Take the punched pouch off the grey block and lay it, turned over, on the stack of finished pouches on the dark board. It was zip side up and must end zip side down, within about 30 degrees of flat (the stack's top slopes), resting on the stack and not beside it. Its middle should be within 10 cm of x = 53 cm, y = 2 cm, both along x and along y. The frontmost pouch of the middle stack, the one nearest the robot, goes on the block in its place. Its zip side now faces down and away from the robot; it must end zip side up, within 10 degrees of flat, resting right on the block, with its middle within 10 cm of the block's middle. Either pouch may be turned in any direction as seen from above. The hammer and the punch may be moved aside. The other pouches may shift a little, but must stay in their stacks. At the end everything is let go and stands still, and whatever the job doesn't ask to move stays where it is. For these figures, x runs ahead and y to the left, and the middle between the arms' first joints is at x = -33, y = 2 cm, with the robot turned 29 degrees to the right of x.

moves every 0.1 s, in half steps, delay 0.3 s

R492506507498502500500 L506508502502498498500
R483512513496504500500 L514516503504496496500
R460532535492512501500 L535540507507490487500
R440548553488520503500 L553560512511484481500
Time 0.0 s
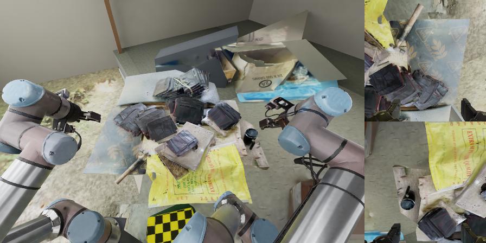C547 R605631366504588548400503504087 L399630375502586551400500503087

R413572577484528503500 L579588516514476471500
R393588594480534505500 L600610521517472463500
R378604607478538506500 L616626522519468456500
R368612614477540508500 L626636521520466450500
R364620616477540508500 L634640518518466447500
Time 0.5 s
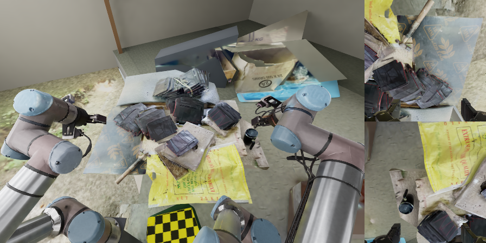C547 R599636372507590543401502511087 L405637376505583555400508497087

R362622616477540508500 L638642516518468445500
R362626616478540508500 L639642514514470443500
R364630614479540510500 L641640514512472441500
R366634612479540510500 L643640510510474439500
R368636612479540512500 L643640508507474437500
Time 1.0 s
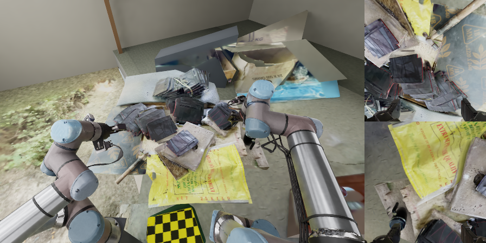C547 R580653389510595529405500531087 L424657380515575565407534482087

R370640610479540512500 L645638505505476435500
R372642608481538511500 L644636501503478436500
R375646605481538513500 L646634499501480436500
R375650603483536513500 L646632495499482436500
R379654603483536513500 L646628493495484436500
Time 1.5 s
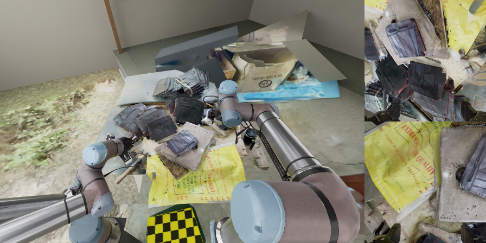C547 R558675408509598515415500552087 L449680382529563572429564472087

R381656601483536515500 L646628491493486434500
R390648592485532513500 L638618490491488438500
R402638583487530513500 L628610491492490442500
R423610566491524511500 L602590491493494454500
R442586550493518509500 L578568492494496466500
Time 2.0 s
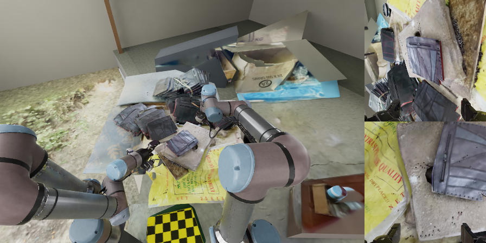C547 R542696422504600506425500566087 L469697382540554574452582467087

R462556533496512504500 L548544494496498478500
R477534520496506502500 L528526496497498488500
R487518511 L514514499500500494500
R492508507 L508506499
R496504502 L504502500
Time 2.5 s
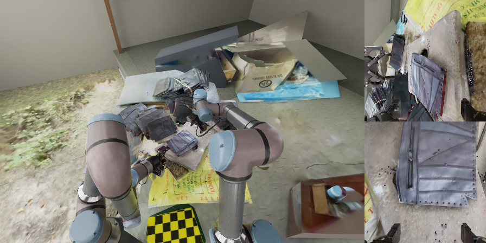C547 R531711431500600500433499574087 L483709381549546574473589463087

hold
hold
hold
hold
hold
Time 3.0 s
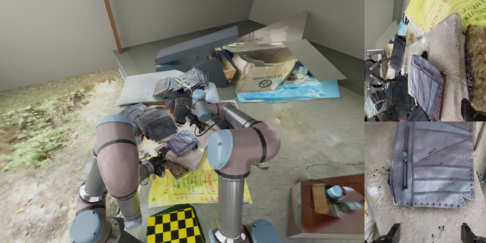C547 R530713432499600499434500575087 L485710381550545574475589462087

R502514500502502502500 L502506504
R502528502 L505514508
R502556502 L509528513502498498500
R504578502 L514540521
R504586502 L516552527
R504588500 L520560531504500496500
R495574492 L518558531
R487558485 L518556529
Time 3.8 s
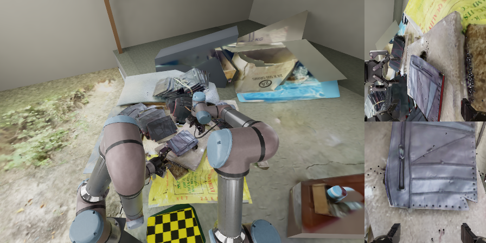C547 R529720433499600500434499575087 L486714383550545574475589463087

R474538476 L514544523
R462524469500496500500 L509532517
R455514465500490500500 L505520510
R449508464500482500500 L502510506
R445502460500478500500 L500504504
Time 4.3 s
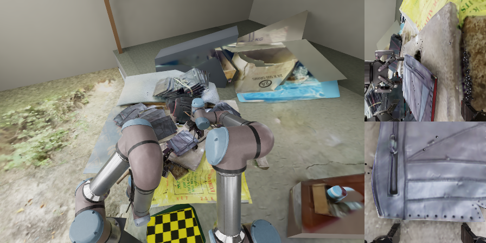C547 R528729431498600500434499575087 L489722387551543575476590464087

R443498458500474500500
R442496454500474500500
R442496454500474500500
R444496452500474500500
R446498452500476500500
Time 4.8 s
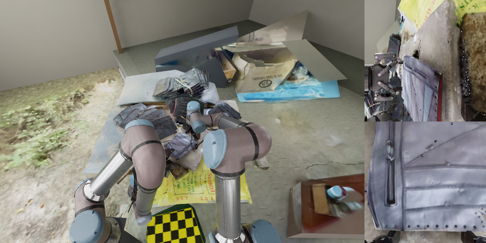C547 R520730425499600500427499568087 L489723388551543575476590464087

R455498457500478500500
R461498463502482500500
R474498474502488500500 L500500498502500500492
R485498483502492500500 L500498498502500500492
R496488498 L500492498502500500474
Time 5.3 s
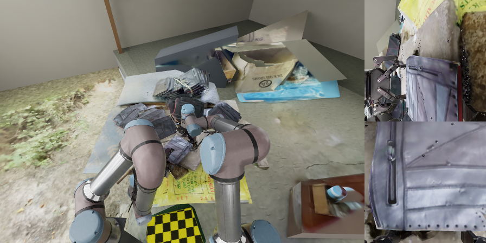C547 R512730418499600499419499559087 L489723388551543575476590464087

R503480510 L498488496502500500474
R514464523 L496480494500500500464
R522450532 L495470492500500500465
R541434533 L495462492500500500461
R554424530502498498500 L493456490500500500465
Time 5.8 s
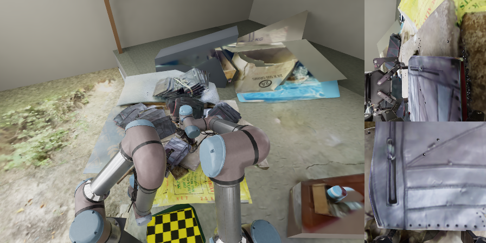C547 R510729417499600500417499556087 L489723387551543575476591465065

R574408523504496498500 L493452490500500500462
R590396517506496496500 L491448491500500500465
R607386510508494495500 L491444491500500500470
R617378505508492495500 L493442490500500498474
R622376501510492493500 L493432490502500498482
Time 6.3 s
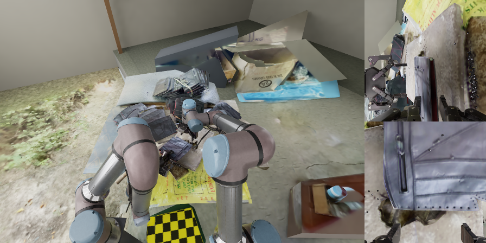C547 R517719421499600500417499555087 L488716386551542575476591465026

R626378497510492493500 L493420490504500496483
R618386495510492493500 L493410490508498495484
R612394494510492493500 L493404492510498493484
R590414493508494495500 L493416492510500493490
R572432493506494496500 L494428494508500493490
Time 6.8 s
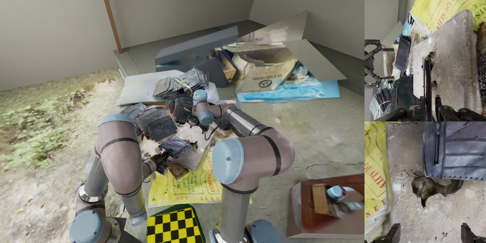C547 R533702422502600505415499552087 L488708385551541575477591466016

R548456494 L496450496506500496490
R530472496 L498468498
R518486497 L498482498
R510492497 L498492500
R506496498 L498496500
